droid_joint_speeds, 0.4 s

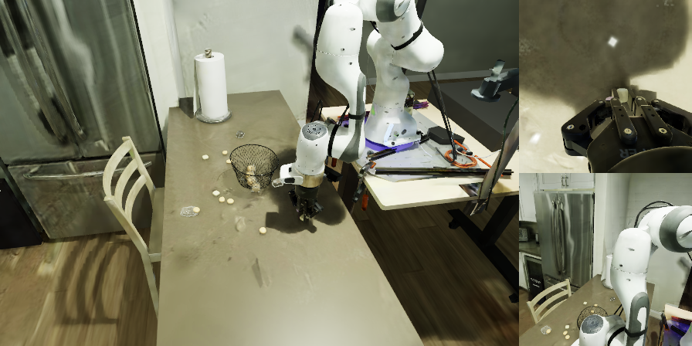R joints 30 40 3 -135 -20 174 20, 379 273 13, 0 0 -100, -54 84 0, 20. Camera 658 1011 823, -13 -77 -62, -99 17 0

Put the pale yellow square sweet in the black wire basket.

[-0.23, -0.33, 0.15, -0.16, 0.01, -0.19, -0.10, 1.00]
